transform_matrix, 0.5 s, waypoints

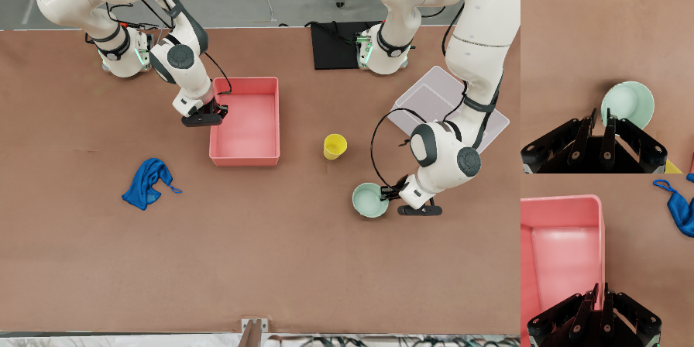R 296 -141 72, 1 8 -100, 2 -100 -8, 17. L 577 454 41, 1 -20 -98, 0 -98 20, 25. Camera 834 43 1081, -32 -2 -95, 0 100 -2
right matrix: 1.000 0.018 0.008 0.296 0.017 -0.997 0.082 -0.141 0.009 -0.082 -0.997 0.072; gripper: 0.017
left matrix: 1.000 0.004 0.009 0.577 0.006 -0.979 -0.202 0.454 0.008 0.202 -0.979 0.041; gripper: 0.025

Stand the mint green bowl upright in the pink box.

right matrix: 1.000 0.018 -0.002 0.300 0.018 -0.997 0.074 -0.136 -0.001 -0.074 -0.997 0.060; gripper: 0.042
left matrix: 1.000 0.021 0.006 0.587 0.022 -0.980 -0.197 0.450 0.002 0.197 -0.980 0.033; gripper: 0.000
